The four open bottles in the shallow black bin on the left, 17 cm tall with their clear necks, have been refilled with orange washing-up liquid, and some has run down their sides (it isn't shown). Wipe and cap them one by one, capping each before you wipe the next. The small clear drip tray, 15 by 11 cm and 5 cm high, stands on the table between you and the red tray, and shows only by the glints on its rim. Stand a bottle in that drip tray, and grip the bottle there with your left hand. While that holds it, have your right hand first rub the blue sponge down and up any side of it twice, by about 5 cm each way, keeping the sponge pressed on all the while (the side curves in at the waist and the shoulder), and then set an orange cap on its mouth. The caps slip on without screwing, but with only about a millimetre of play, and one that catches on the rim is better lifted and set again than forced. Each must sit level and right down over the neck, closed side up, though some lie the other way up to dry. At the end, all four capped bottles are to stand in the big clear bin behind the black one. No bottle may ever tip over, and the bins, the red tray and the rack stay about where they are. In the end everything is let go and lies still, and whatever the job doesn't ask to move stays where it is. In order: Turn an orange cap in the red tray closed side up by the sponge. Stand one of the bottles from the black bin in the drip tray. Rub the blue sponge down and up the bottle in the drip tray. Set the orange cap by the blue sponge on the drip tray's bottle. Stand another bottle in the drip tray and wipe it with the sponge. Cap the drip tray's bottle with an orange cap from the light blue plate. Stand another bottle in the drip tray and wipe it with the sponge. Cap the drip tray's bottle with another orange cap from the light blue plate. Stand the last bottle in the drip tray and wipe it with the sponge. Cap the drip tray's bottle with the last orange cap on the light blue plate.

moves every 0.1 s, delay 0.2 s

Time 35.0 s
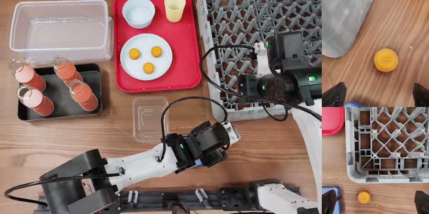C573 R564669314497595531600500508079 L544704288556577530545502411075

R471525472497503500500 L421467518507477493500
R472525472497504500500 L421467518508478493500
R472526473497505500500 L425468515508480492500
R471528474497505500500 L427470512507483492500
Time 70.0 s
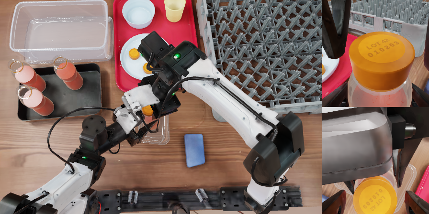C573 R495681305463591481453499589059 L496692306577527558560500420059

R498496501 L492532489489498506490
R508491508 L492532489489498506490
R518486514500499502500 L492532489489498506490
R528478520502499503500 L491532489489498506490
R535473525503499504500 L491532489489498506490
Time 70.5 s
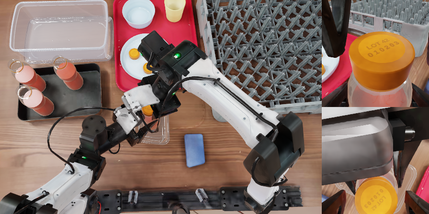C573 R496680305464591480453501588059 L496692306577527558560500420059

R535483515502509499520 L492532489489498506490
R532495505501519496520 L492532489489498506490
R526504488497527493510 L492532489489498506490
R521509482495533491500 L492532489489498506490
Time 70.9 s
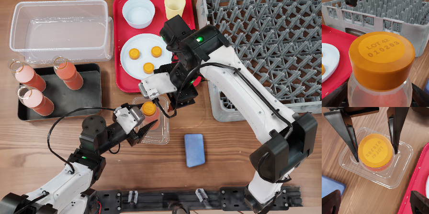C573 R506675310463591482458501591074 L496692306577527558560500420059

R520510481494538491500 L492532489489498506490
R520510481494540491500 L492532489489498506490
R520509481494542491500 L492532489489498506490
R521510482494542490500 L492532489489498506490
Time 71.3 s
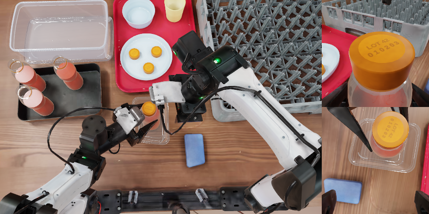C573 R513676303464593492488504599079 L496692306577527558560500420059

R521511483494543490500 L497493505499500501490
R521511484494543491500 L502455521508502496490
R522511484495544490500 L502440521508496496490
R523511483495544490500 L502424521510489496490
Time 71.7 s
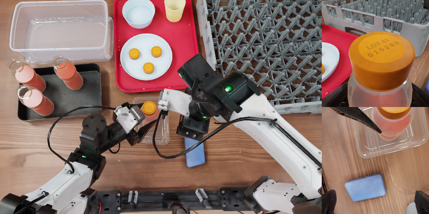C573 R518678296469595499522508597079 L496692306577528558560500420059

R523511484495544490500 L493402518512476495490
R523511485496544490500 L483390516511465494490
R522514487496544489500 L455406539511455494490
R520516489496544489500 L430424564512448493490
